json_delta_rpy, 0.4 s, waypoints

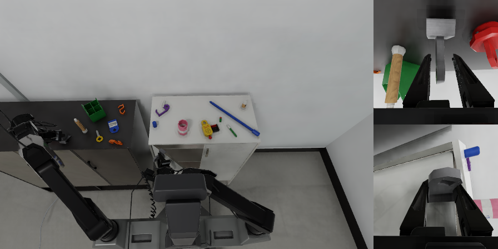R 321 115 -24, 90 37 -22, 33 -27 91, 34. L 426 607 52, 49 -6 -87, 13 99 0, 31. Camera -81 -7 958, 52 -3 -86, -4 -100 1

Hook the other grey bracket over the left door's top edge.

{"right": {"position": {"x": 1.0, "y": -0.3, "z": -8.2}, "rotation": {"roll": -0.3, "pitch": 0.1, "yaw": -0.1}, "grip": 0.00}, "left": {"position": {"x": 5.3, "y": -2.8, "z": -9.9}, "rotation": {"roll": 0.2, "pitch": 0.3, "yaw": -0.2}, "grip": 0.00}}
